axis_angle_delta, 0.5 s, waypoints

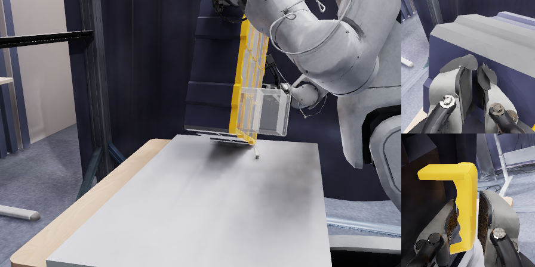R 369 -352 179, 92 33 19, 38 -86 -35, 19. L 378 -113 457, 42 -90 -14, -90 -43 -1, 0. Camera 162 1036 429, 23 -93 -29, -97 -24 0

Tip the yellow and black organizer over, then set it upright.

right position: -0.8 -0.2 -1.1; rotation: 0.86 0.36 0.37 2.1; gripper: 0.0
left position: -0.6 -1.7 0.4; rotation: -0.07 0.22 -0.97 0.9
